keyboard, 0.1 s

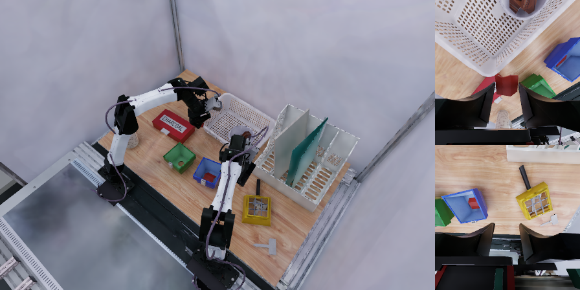R 73 1055 527, 21 94 28, 81 0 -59, 58. L -89 1066 837, 40 91 4, 10 0 -100, 52. Camera 1235, 0 84 55, 100 0 0

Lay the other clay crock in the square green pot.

R> d11 f2 s8 e1 L> a8 f1 s7 e2 x41
